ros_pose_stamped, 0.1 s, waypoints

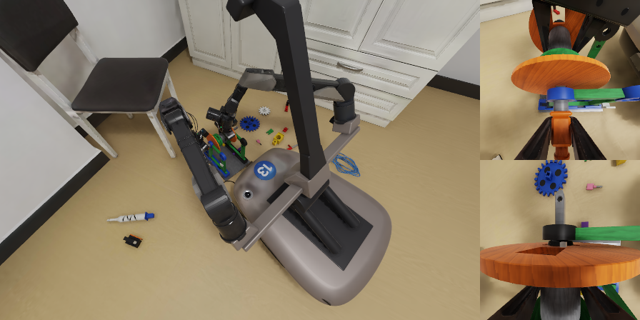R 381 -6 187, 26 1 -97, -96 6 -26, 46. L 389 115 190, -3 -39 -92, -100 7 0, 22. Camera -182 429 1061, 38 -38 -85, -71 -71 0
right_pose: {position: {x: 0.3806, y: -0.0057, z: 0.1865}, orientation: {x: -0.679, y: 0.723, z: -0.087, w: 0.097}}
right_gripper: {position: 0.0460}
left_pose: {position: {x: 0.3893, y: 0.1151, z: 0.1904}, orientation: {x: 0.669, y: -0.717, z: 0.135, w: 0.144}}
left_gripper: {position: 0.0221}

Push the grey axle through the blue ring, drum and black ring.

right_pose: {position: {x: 0.3789, y: -0.0061, z: 0.1853}, orientation: {x: -0.683, y: 0.720, z: -0.083, w: 0.092}}
right_gripper: {position: 0.0000}
left_pose: {position: {x: 0.3879, y: 0.1057, z: 0.1904}, orientation: {x: 0.669, y: -0.715, z: 0.136, w: 0.148}}
left_gripper: {position: 0.0176}
